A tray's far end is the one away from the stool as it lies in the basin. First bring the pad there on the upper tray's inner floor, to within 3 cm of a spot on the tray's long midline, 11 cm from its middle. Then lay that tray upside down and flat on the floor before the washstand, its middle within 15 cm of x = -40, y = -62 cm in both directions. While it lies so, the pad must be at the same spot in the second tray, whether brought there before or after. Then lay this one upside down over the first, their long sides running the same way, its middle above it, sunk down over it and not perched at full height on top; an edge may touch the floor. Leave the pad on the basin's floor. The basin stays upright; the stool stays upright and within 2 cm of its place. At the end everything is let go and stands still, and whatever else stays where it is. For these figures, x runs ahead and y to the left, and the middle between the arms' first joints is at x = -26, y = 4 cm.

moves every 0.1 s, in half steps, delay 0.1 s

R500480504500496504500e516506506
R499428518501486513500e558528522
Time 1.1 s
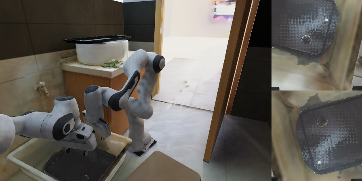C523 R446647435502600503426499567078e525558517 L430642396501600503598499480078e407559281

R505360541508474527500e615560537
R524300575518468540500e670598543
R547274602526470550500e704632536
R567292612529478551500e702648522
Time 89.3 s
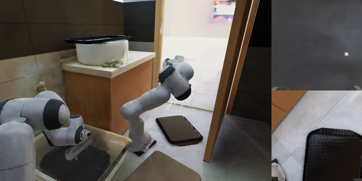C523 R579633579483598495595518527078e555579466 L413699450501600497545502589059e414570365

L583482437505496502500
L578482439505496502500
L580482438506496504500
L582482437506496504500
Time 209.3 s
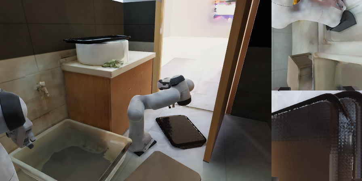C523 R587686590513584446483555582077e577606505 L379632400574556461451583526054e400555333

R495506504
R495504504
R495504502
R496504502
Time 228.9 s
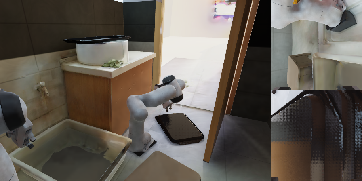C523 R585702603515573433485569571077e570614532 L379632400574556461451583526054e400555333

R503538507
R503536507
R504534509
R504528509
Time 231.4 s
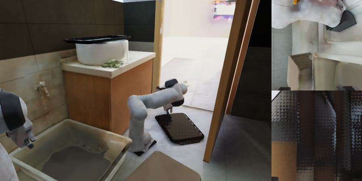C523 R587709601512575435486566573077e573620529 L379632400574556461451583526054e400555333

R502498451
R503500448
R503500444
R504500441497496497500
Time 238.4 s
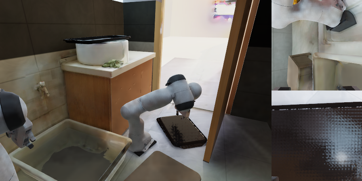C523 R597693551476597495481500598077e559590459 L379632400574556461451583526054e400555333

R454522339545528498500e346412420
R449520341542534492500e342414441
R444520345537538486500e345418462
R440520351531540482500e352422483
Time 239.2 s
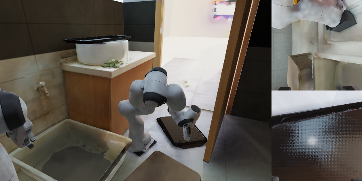C523 R592697505498592539516461591077e521573442 L379632400574556461451583526054e400555333

R433512418502530484500e430456535
R438510440499524487500e449464534
R448508466497516493500e467472530
R458506488497508497500e483478525
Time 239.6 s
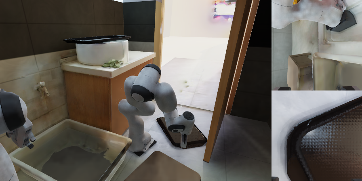C523 R586698492511591540527459587077e512569444 L379632400574556461451583526054e400555333

R467506504
R472504510
R474504511
R473504514
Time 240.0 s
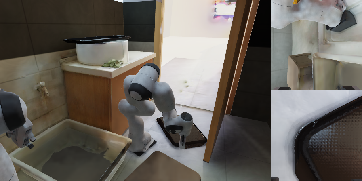C523 R586698491512591539528459587077e510568445 L379632400574556461451583526054e400555333

R473502514
R476502511
R481502506
R490500502
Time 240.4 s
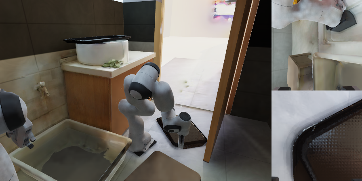C523 R583699493511591539527459587077e510567446 L379632400574556461451583526054e400555333

hold
hold
R504498500
R504498500
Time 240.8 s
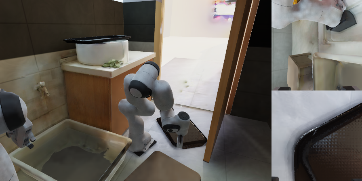C523 R582699493511592538527460588077e511567447 L379632400574556461451583526054e400555333

R504498500
R504498500
R504498500
R504500500
R503500501
R503500501
R502514504
R499528507
R498542510502498499500
R497546512
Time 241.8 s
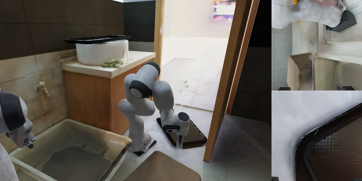C523 R581701492512591539527459587077e513567447 L379632400574556461451583526054e400555333

R500538511
R502532510
R505528506
R504526505
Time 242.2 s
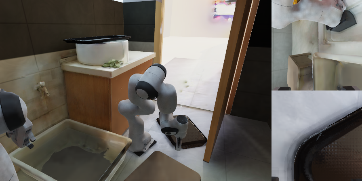C523 R580706494511591539527460588077e520569447 L379632400574556461451583526054e400555333

R504526505
R507520506
R507520506
R508522508
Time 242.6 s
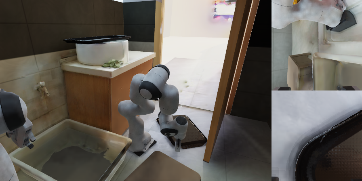C523 R580709494511592538526460588077e525570448 L379632400574556461451583526054e400555333

R508524508
R508520508
R509514509
R509510509
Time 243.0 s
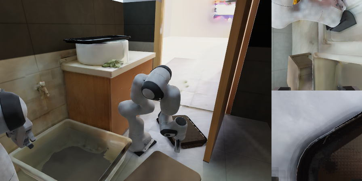C523 R579711494511592537526461588077e527570449 L379632400574556461451583526054e400555333

R510510507
R510510507
R510510507
R508508508
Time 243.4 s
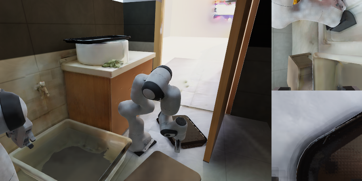C523 R580711494511592538526461588077e528571448 L379632400574556461451583526054e400555333

R507506506
R503502503
hold
hold
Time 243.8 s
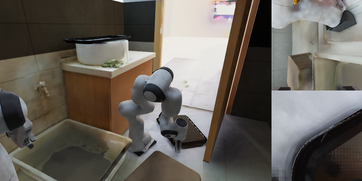C523 R581712495511591540526459587077e529573447 L379632400574556461451583526054e400555333

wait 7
R495500504
R494502511
R492502517
R490502522
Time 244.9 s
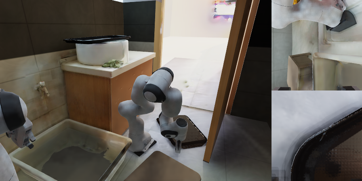C523 R581712496512591540526459587077e530573447 L379632400574556461451583526054e400555333

R487500525
R487498525
R486496524
R486494522
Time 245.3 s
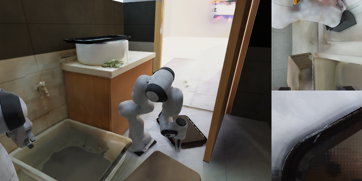C523 R581712498512591540525458587077e531573448 L379632400574556461451583526054e400555333

R486492522
R484490523
R485490524
R485490524
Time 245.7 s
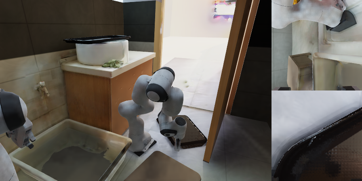C523 R580712501512590541525457587077e532573449 L379632400574556461451583526054e400555333

R487490519
R488492516
R489492516
R489492514
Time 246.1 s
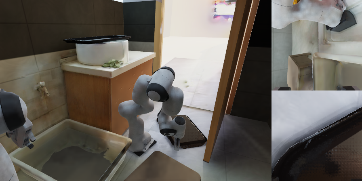C523 R580711501512591541525458587077e533573449 L379632400574556461451583526054e400555333

R489492514
R489492514
R490492511
R492494508
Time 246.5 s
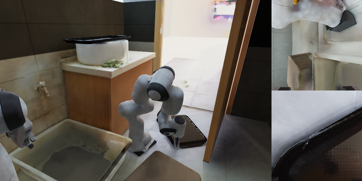C523 R579711503512591540526458587077e533572451 L379632400574556461451583526054e400555333

R496498502
R498500496
R500502496
R502502495
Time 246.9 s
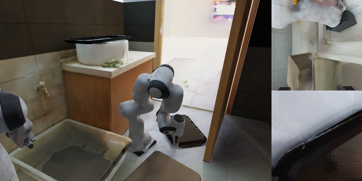C523 R578710504511592539526460588077e533570453 L379632400574556461451583526054e400555333

R502502495
R502502495
R502502495
R502502495
R503502497
R503502497
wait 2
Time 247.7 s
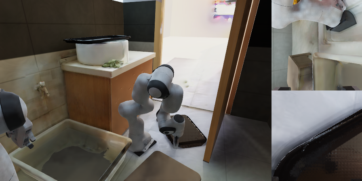C523 R578710503512592538527460588077e533570453 L379632400574556461451583526054e400555333

hold
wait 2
R505500491
R507498482
R506498480
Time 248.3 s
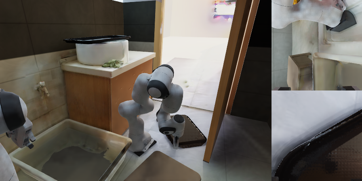C523 R579710502512592538527460588077e532570452 L379632400574556461451583526054e400555333

R507500482
R507502486
R507504490503494501500
R507504497503494501500
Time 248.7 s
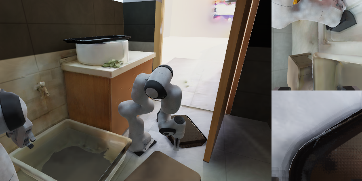C523 R579710497513592538527460588077e530570451 L379632400574556461451583526054e400555333

R506508499503494503500
R505512502503494503500
R504514505503496503500
R502516505503496503500
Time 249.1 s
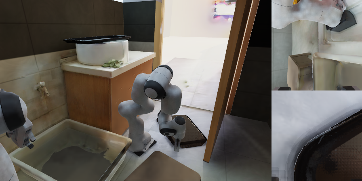C523 R580711496513592537527461588077e530570450 L379632400574556461451583526054e400555333

R502514510503496503500
R505510511503496503500
R506508513503496501500
R505506511
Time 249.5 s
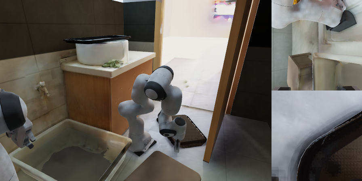C523 R579712496512592538527460588077e530571449 L379632400574556461451583526054e400555333

R505506511
R505504511
R505504506
R504502505
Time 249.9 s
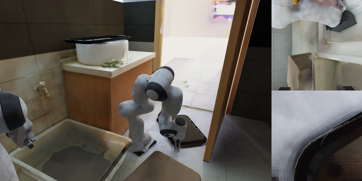C523 R580712497512591539525460588077e531572449 L379632400574556461451583526054e400555333

hold
hold
hold
hold
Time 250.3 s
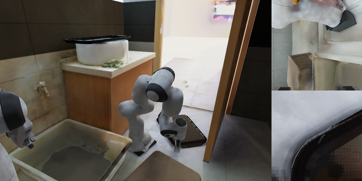C523 R580713497512591539526459588077e532573448 L379632400574556461451583526054e400555333

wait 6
R497498503
R496500511
R494500516
R493500518
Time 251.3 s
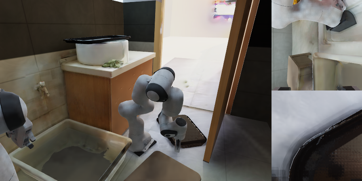C523 R580713499511591539526459588077e533573449 L379632400574556461451583526054e400555333

R492500517
R494498516
R493498514
R491496515
